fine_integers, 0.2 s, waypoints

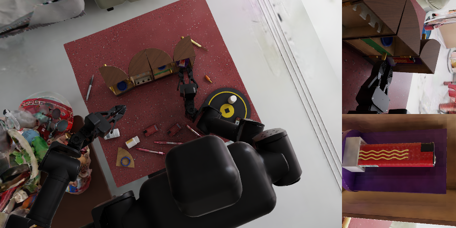R 486 -174 55, 95 -26 -14, -27 -96 1, 16. L 369 160 256, 32 -82 -47, -93 -37 0, 0. Camera 138 42 1349, 12 -5 -99, -38 -92 0
48557,-17368,5547,22259,-2926,19287,1617,36871,15973,25560,18899,-12894,11384,0

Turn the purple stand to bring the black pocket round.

48297,-16503,5516,22743,-1968,19741,1318,36852,15972,25535,18913,-12893,11385,0
